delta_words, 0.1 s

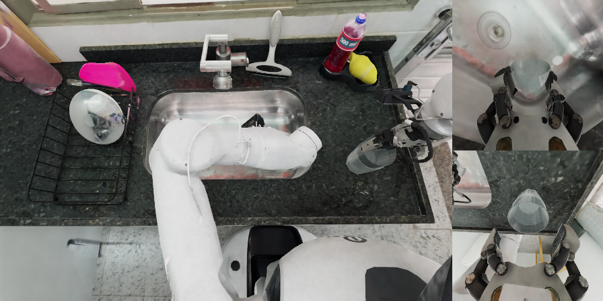R 385 592 200, -5 100 -1, 100 5 2, 111. L 106 801 293, -22 90 39, 76 -9 64, 61. Camera 924, -4 95 32, 100 4 0

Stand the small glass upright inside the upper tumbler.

R left 11 up 26 away 5 ccw 1 tipleft 4 close 16 L right 10 up 43 near 17 tipaway 3 cw 16 tipright 1 close 41
